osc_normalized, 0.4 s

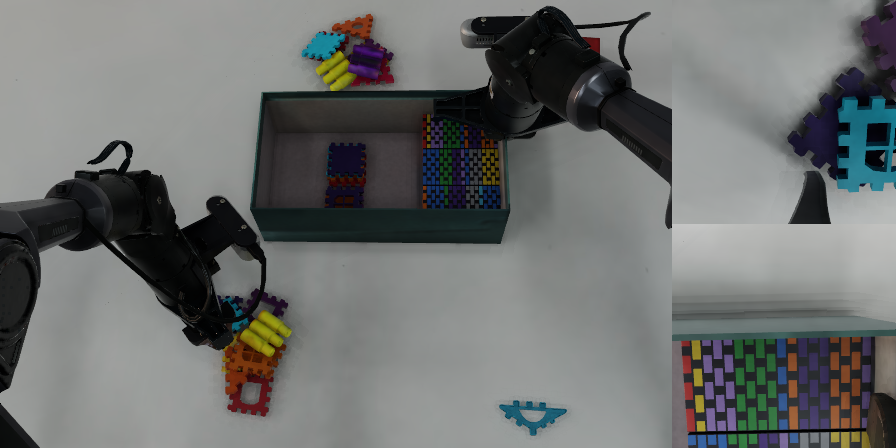R 448 -91 77, 24 -1 -97, -1 -100 0, 2. L 227 248 39, -18 -11 -98, -75 -63 21, 61. Camera -12 24 856, 40 9 -91, 3 -100 -8

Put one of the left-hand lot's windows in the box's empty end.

[0.000, 0.000, 0.000, 0.000, 0.000, 0.000, 1.00, 0.003, -0.005, -0.040, 0.000, 0.000, 0.006, -0.25]
